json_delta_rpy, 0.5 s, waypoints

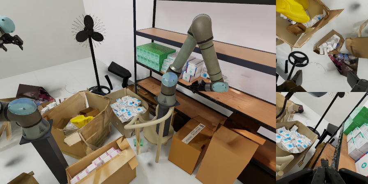R 85 -744 691, 83 38 -41, 55 -65 52, 0. L 371 529 1087, 48 -2 -88, 2 100 -2, 87. Camera -802 60 1399, 77 -27 -57, -33 -94 0

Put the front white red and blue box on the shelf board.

{"right": {"position": {"x": 16.9, "y": -79.7, "z": 82.3}, "rotation": {"roll": 28.8, "pitch": -3.4, "yaw": -17.1}}}
